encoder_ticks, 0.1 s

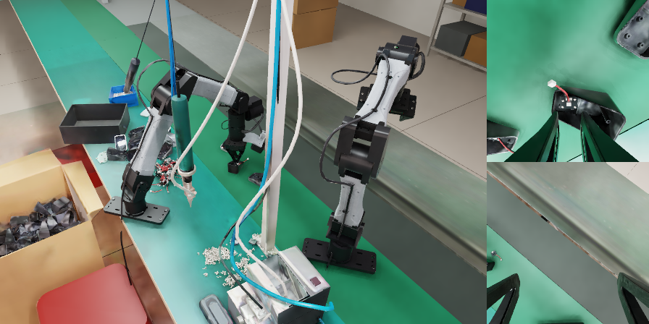R joints -14 76 99 -83 -6 -10, 276 -360 329, 50 -1 -87, -3 -100 -1, 98. L joints -34 122 91 -58 0 50, 332 84 41, 1 -1 -100, -100 -10 -1, 24. Camera -738 -247 882, 76 22 -61, 28 -96 0
1892,2917,3178,1099,1978,1930,98,1658,3433,3079,1385,2048,2619,24

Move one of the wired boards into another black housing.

1892,2917,3178,1099,1978,1930,98,1661,3435,3054,1415,2049,2616,24
